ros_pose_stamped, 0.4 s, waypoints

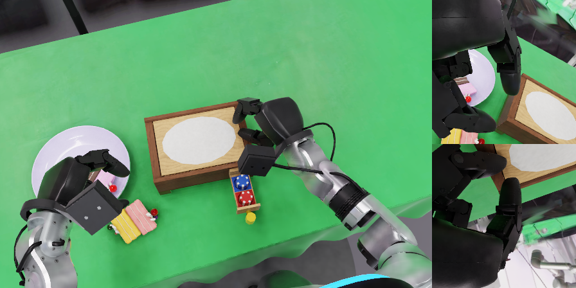R 368 -100 99, 48 41 -77, 81 13 57, 11, tips 16 73 128, 15 92 124, -32 41 64. L 292 141 185, -6 -65 -76, -94 29 -17, 34, tips 4 -63 123, 4 -106 132, -39 -44 57. Camera 72 59 771, 38 -13 -92, -34 -94 0
right_pose: {position: {x: 0.3683, y: -0.1002, z: 0.0994}, orientation: {x: 0.572, y: 0.748, z: 0.329, w: 0.068}}
right_gripper: {position: 0.0114}
right_thumb: {thumb_x: 0.0160, thumb_y: 0.0732, thumb_z: 0.1283}
right_index: {index_x: 0.0151, index_y: 0.0924, index_z: 0.1243}
right_middle: {middle_x: -0.0318, middle_y: 0.0414, middle_z: 0.0641}
left_pose: {position: {x: 0.2923, y: 0.1413, z: 0.1851}, orientation: {x: 0.534, y: -0.770, z: 0.266, w: 0.225}}
left_gripper: {position: 0.0341}
left_thumb: {thumb_x: 0.0038, thumb_y: -0.0628, thumb_z: 0.1234}
left_index: {index_x: 0.0038, index_y: -0.1058, index_z: 0.1315}
left_middle: {middle_x: -0.0390, middle_y: -0.0436, middle_z: 0.0569}

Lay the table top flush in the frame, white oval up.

right_pose: {position: {x: 0.3659, y: -0.0951, z: 0.1234}, orientation: {x: 0.568, y: 0.753, z: 0.324, w: 0.069}}
right_gripper: {position: 0.0092}
right_thumb: {thumb_x: 0.0158, thumb_y: 0.0718, thumb_z: 0.1288}
right_index: {index_x: 0.0149, index_y: 0.0932, index_z: 0.1246}
left_pose: {position: {x: 0.2922, y: 0.1419, z: 0.1850}, orientation: {x: 0.534, y: -0.770, z: 0.265, w: 0.228}}
left_gripper: {position: 0.0400}
left_thumb: {thumb_x: 0.0040, thumb_y: -0.0637, thumb_z: 0.1232}
left_index: {index_x: 0.0040, index_y: -0.1047, index_z: 0.1313}
